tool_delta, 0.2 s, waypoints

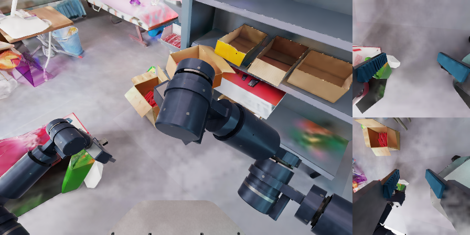R -15 459 309, -15 94 32, 57 34 -75, 47. L -327 736 335, 12 98 16, 78 1 -63, 92. Base. Camera 1174, 0 80 60, 100 0 0

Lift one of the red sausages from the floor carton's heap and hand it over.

R499505513500500500499 L497500514500500500499 B500500500
